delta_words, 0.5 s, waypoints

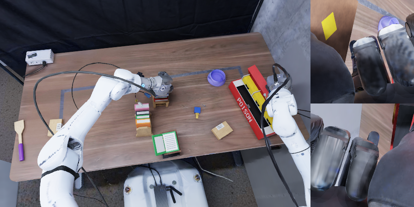R 554 858 478, 51 86 -1, -41 24 -88, 54, tips -57 -134 241, -55 -199 241, -25 -147 137, -3 -149 134, 15 -155 126. L 23 884 542, 0 57 82, 100 0 0, 89, tips -84 117 227, -90 224 224, -35 153 129, -16 156 127, 5 164 120. Camera 1038, 0 90 44, 100 0 0

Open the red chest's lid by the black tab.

R right 70 up 5 away 25 tipnear 8 cw 2 tipleft 13 open 2t500500500 L right 0 close 1i500500500
